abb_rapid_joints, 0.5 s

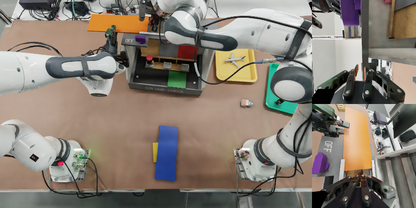R joints 28 27 21 -81 -18 137 -33, 588 47 373, 39 32 -86, 92 -12 37, 0. L joints -36 -6 -5 -145 139 123 -65, 551 230 365, 99 -12 1, 2 1 -100, 30. Camera -88 16 1042, 35 1 -94, 0 -100 -1
T_ROB_R: MoveAbsJ [27.7,26.6,21.4,-80.9,-17.9,136.7,-32.5], vmax, fine, tool0;
T_ROB_R: g_MoveTo 0.1;
T_ROB_L: MoveAbsJ [-35.6,-6.5,-4.8,-144.8,138.8,123.0,-65.2], vmax, fine, tool0;
T_ROB_L: g_MoveTo 30.2;

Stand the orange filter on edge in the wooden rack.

T_ROB_R: MoveAbsJ [27.6,26.4,21.5,-81.4,-17.9,137.0,-32.5], vmax, fine, tool0;
T_ROB_R: g_MoveTo 0.2;
T_ROB_L: MoveAbsJ [-34.8,-4.0,-3.8,-141.7,140.4,125.4,-66.5], vmax, fine, tool0;
T_ROB_L: g_MoveTo 30.1;
